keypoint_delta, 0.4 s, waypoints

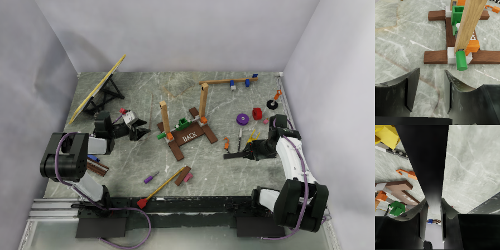R 259 873 382, -17 96 20, 10 22 -97, 20. L -175 874 515, 86 19 48, 48 3 -87, 42. Camera 963, 1 86 51, 100 -1 0

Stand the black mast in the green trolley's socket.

R485477508513486530522485575 L500500500502501496498500504
